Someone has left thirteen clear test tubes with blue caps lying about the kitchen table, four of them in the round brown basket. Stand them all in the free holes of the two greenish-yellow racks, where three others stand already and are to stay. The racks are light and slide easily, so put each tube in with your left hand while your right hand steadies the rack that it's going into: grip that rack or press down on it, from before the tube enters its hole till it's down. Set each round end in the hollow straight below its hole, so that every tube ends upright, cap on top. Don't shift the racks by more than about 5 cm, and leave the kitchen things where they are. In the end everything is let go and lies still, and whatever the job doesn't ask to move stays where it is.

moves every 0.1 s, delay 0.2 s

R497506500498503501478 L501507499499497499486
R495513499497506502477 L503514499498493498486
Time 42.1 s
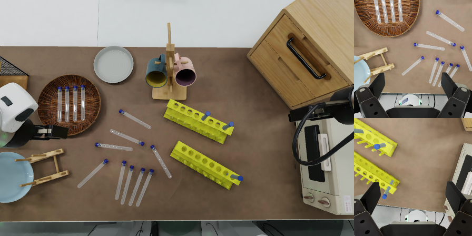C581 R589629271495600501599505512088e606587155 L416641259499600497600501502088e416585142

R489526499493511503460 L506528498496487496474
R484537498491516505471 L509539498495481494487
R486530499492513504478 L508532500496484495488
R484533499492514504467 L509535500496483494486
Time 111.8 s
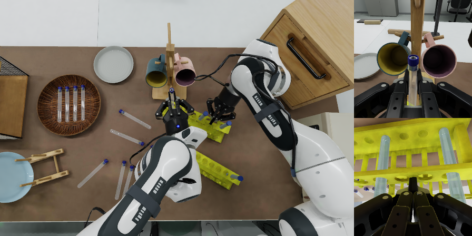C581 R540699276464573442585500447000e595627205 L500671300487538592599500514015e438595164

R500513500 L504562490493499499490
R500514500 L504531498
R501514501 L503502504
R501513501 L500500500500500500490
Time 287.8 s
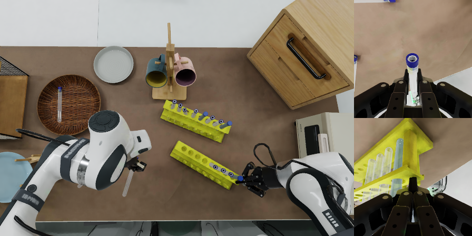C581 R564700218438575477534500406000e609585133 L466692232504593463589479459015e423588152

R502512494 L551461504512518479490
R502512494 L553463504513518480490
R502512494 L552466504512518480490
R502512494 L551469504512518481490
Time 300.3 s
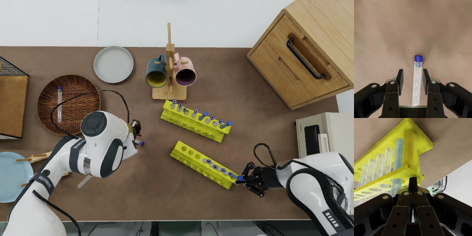C581 R564700218438575477534500406000e609585133 L463715261513599495466499406034e422592165

R502512494 L487501500502500508500
R502512494 L488500500502501508500
R502512494 L486499500503501509500
R502512494 L486499500503501509500
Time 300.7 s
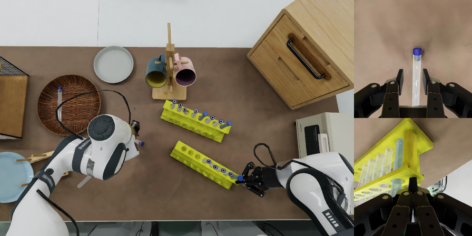C581 R564700218438575477534500406000e609585133 L460717261505600498463500407034e423592165

R502512494 L487498500503500508500
R502512494 L487497499502500507500
R502512494 L488496499501499505500
R502512494 L489495499501498504500
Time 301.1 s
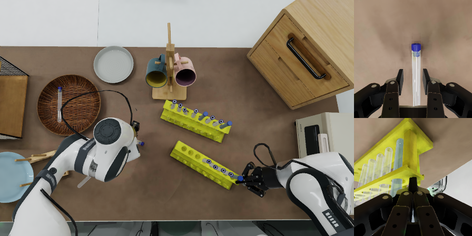C581 R564700218438575477534500406000e609585133 L458718262499600501460500408034e423592165

R502512494 L491494499501498503500
R502512494 L492494498500498503500
R502512494 L492494498500497503500
R502512494 L492494498500497503500
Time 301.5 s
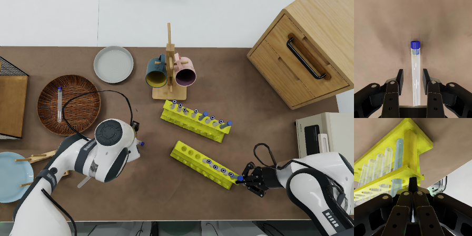C581 R564700218438575477534500406000e609585133 L458718262498600502459501409034e423592164

R502512494 L493494497500498503500
R502512494 L495496497
R502512494 L497497496
R502512494 L498499497
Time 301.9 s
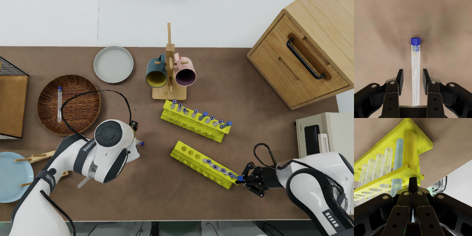C581 R564700218438575477534500406000e609585133 L456717262496600503461501408034e423591163

R502512494 L499500498
R502512494
R502512494
R502512494
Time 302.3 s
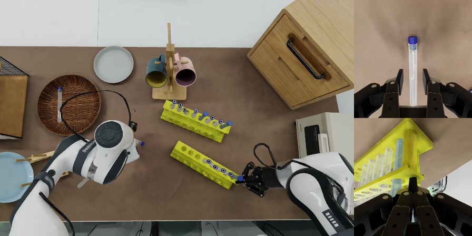C581 R564700218438575477534500406000e609585133 L456716261495600502461500408034e423591163

R502512494
R502512494
R502512494 L501506502
R502512494 L501512502
R502512494 L501518502
R502512494 L502524502
R502512494 L502524503
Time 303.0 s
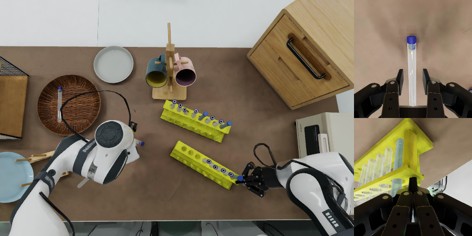C581 R564700218438575477534500406000e609585133 L455717261494600501461499408034e423591163

R502512494 L503523505
R502512494 L504519506
R502512494 L504516506
R502512494 L503513506
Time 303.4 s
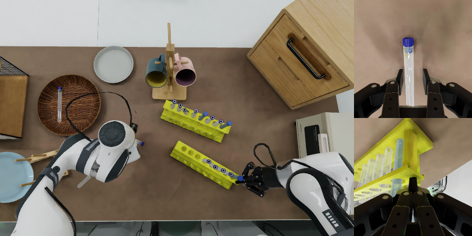C581 R564700218438575477534500406000e609585133 L455722260493600500461497408034e423592166

R502512494 L503511506
R502512494 L503509506502500498466
R502512494 L503508506502500498466
R502512494 L503508505502500498469
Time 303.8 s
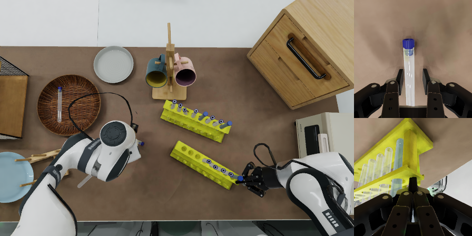C581 R564700218438575477534500406000e609585133 L455724260494600500461497408032e424593167

R502512494 L502508504501500498486
R502512494 L504498503501500498486
R502512494 L506488502501500498486
R502512494 L514473499501499497490
